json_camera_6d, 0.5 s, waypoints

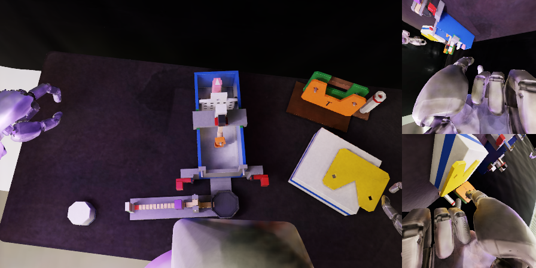R 475 153 908, -57 -41 71, -76 58 -28, 20, tips -55 -80 195, -48 -105 194, -28 -77 100, -9 -79 93, 10 -87 83. L -324 -61 812, 54 -6 84, -14 -99 2, 22, tips -48 80 195, -47 109 195, -23 75 103, -3 77 97, 16 85 87. Camera 1045, 0 -29 -96
{"right": {"position": [0.475, 0.153, 0.908], "rotation": [0.301, 0.700, 0.648, -0.764, 0.583, -0.275], "gripper": 0.020, "thumb": [-0.055, -0.080, 0.195], "index": [-0.048, -0.105, 0.194], "middle": [-0.028, -0.077, 0.100], "ring": [-0.009, -0.079, 0.093], "little": [0.010, -0.087, 0.083]}, "left": {"position": [-0.324, -0.061, 0.812], "rotation": [-0.831, 0.132, 0.541, -0.144, -0.989, 0.021], "gripper": 0.022, "thumb": [-0.048, 0.080, 0.195], "index": [-0.047, 0.109, 0.195], "middle": [-0.023, 0.075, 0.103], "ring": [-0.003, 0.077, 0.097], "little": [0.016, 0.085, 0.087]}}

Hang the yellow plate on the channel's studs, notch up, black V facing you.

{"right": {"position": [0.480, 0.184, 0.917], "rotation": [-0.303, 0.816, 0.493, -0.692, 0.167, -0.702], "gripper": 0.022, "thumb": [-0.055, -0.080, 0.195], "index": [-0.048, -0.105, 0.194], "middle": [-0.028, -0.077, 0.100], "ring": [-0.009, -0.079, 0.093], "little": [0.009, -0.087, 0.083]}, "left": {"position": [-0.324, -0.062, 0.812], "rotation": [-0.831, 0.131, 0.540, -0.142, -0.990, 0.021], "gripper": 0.024, "thumb": [-0.048, 0.080, 0.195], "index": [-0.046, 0.109, 0.195], "middle": [-0.023, 0.075, 0.103], "ring": [-0.003, 0.077, 0.097], "little": [0.016, 0.085, 0.087]}}
